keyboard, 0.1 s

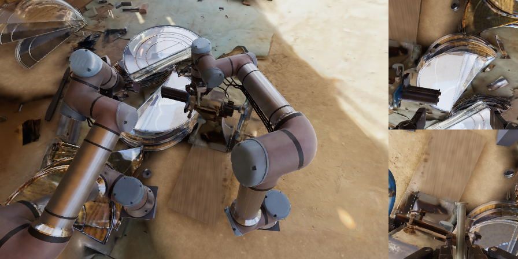R 37 825 667, 0 100 0, -100 0 -7, 18. L -279 673 579, 5 89 46, -100 1 10, 87. Camera 1357, 2 87 50, 100 -2 0

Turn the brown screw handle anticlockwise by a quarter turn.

R> d10 w4 q5 x1
